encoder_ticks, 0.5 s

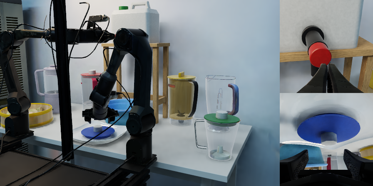R joints 83 89 -23 72 -38 -33, 153 -12 79, 61 49 -62, -59 80 4, 73. L joints -65 79 -73 -86 -51 84, 311 16 437, 97 -23 0, -23 -97 0, 0. Camera -817 -725 421, 87 46 -18, 47 -88 -1
2994,3064,1787,2863,1618,1676,73,1303,2948,1221,1064,1465,3004,0

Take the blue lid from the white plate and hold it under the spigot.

3045,3083,1772,2915,1573,1658,74,1303,2948,1221,1064,1465,3004,0
